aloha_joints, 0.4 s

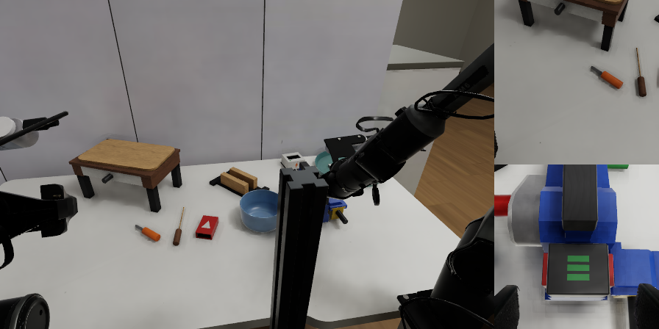R joints 34 85 -22 78 -22 -53, 285 -208 103, 64 3 -77, 5 -100 1, 66. L joints 3 3 -27 -5 64 2, 110 290 264, 84 -8 -54, -5 -100 6, 100. Camera -224 70 498, 85 -16 -50, -18 -98 0
[0.045, 0.046, -0.477, -0.087, 1.120, 0.039, 1.00, 0.597, 1.482, -0.392, 1.354, -0.379, -0.934, 0.66]

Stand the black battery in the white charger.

[0.045, 0.046, -0.477, -0.087, 1.120, 0.039, 1.00, 0.552, 1.601, -0.422, 1.082, -0.396, -0.674, 0.66]
